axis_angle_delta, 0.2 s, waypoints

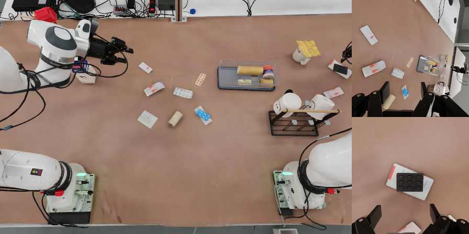R 565 -883 95, 0 -1 -100, -34 -94 1, 89. L 485 236 289, 20 -74 -64, 18 -61 77, 63. Camera -85 18 1038, 36 1 -93, 0 -100 -2

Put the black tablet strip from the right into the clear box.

right position: 1.1 -0.9 -0.9; rotation: 0.18 -0.06 -0.98 2.3
left position: 0.0 0.0 0.0; rotation: 0.02 0.79 -0.62 0.1; gripper: 6.2
